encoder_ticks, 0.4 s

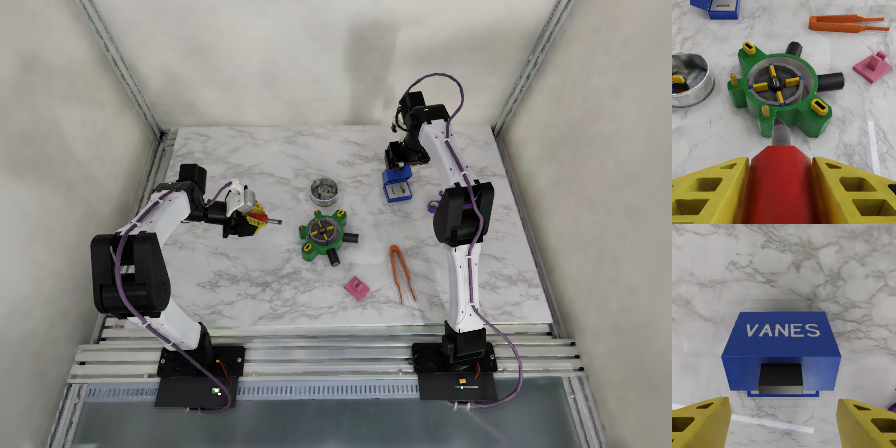R joints 12 135 134 -74 0 -1, 508 -214 122, 25 4 -97, 19 -98 0, 55. L joints 3 94 62 -47 60 76, 312 168 149, 12 -87 -48, -99 -14 1, 30. Camera -171 -4 943, 51 -2 -86, -1 -100 1
2180,3589,3575,1208,2051,2038,55,2085,3114,2756,1508,2734,2916,30

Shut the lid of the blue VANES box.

2181,3614,3563,1237,2044,2035,54,2085,3114,2756,1508,2734,2916,0
